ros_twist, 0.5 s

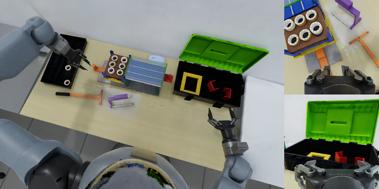R 419 -331 117, 93 27 -26, 28 -96 0, 103. L 455 404 141, 4 -35 -94, -92 36 -17, 29. Camera 124 8 948, 30 8 -95, 25 -97 0

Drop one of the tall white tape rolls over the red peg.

right_twist: {linear: {x: 0.000, y: 0.000, z: 0.000}, angular: {x: 0.00, y: 0.00, z: 0.00}}
right_gripper: {position: 0.103}
left_twist: {linear: {x: 0.042, y: -0.090, z: 0.041}, angular: {x: 0.15, y: 0.04, z: -0.29}}
left_gripper: {position: 0.029}
